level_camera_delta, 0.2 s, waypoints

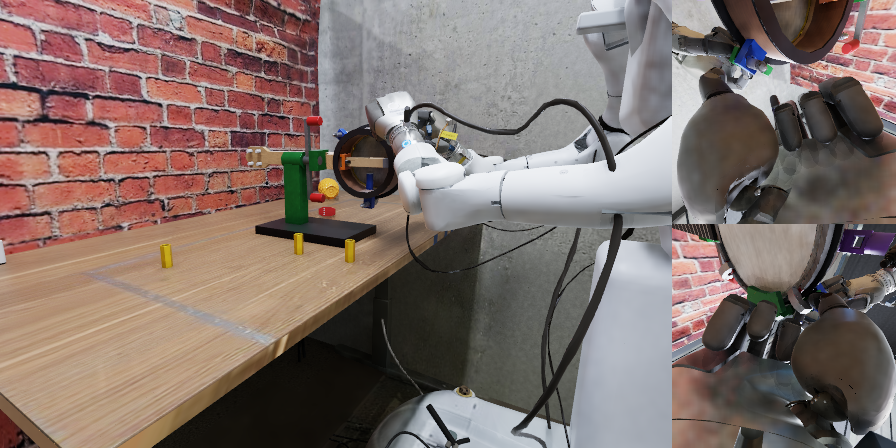R 167 -9 894, -80 31 -52, 49 83 -27, 10, tips -59 -153 225, -58 -171 225, -30 -140 134, -6 -137 139, 10 -146 127. L 146 -29 848, 13 31 94, -60 -74 32, 69, tips -70 131 220, -69 215 219, -28 153 120, -7 157 116, 12 161 110. Camera 242, 0 22 98, 100 0 0

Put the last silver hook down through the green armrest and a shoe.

R497502496501500500490t500500500i500500500m500500500 L500500500500500500503t500500500i500500500m500500500r500500500
